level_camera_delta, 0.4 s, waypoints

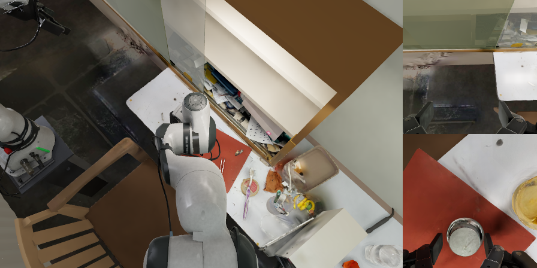R -16 1092 359, 0 100 -1, -9 1 100, 62. L -441 726 623, 34 89 31, 66 0 -75, 89. Camera 1116, 0 94 33, 100 0 0

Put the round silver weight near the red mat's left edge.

R500502502500500500460
